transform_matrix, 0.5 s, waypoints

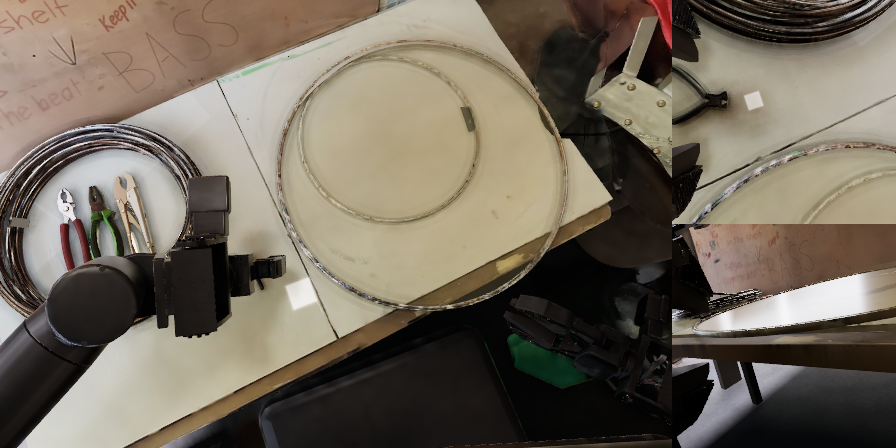R 149 -246 22, 75 60 -28, -34 -2 -94, 46. L 373 144 58, 25 -9 -96, -31 -95 1, 70. Camera 212 40 764, 23 -8 -97, -35 -94 -1
right matrix: 0.571 -0.338 0.748 0.149 -0.800 -0.020 0.600 -0.246 -0.188 -0.941 -0.282 0.022; gripper: 0.046
left matrix: 0.917 -0.313 0.248 0.373 -0.300 -0.950 -0.088 0.144 0.263 0.006 -0.965 0.058; gripper: 0.070

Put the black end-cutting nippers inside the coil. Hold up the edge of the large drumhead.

right matrix: 0.571 -0.338 0.748 0.159 -0.800 -0.022 0.600 -0.240 -0.187 -0.941 -0.283 0.019
left matrix: 0.919 -0.306 0.250 0.376 -0.295 -0.952 -0.080 0.145 0.262 0.000 -0.965 0.049; gripper: 0.036
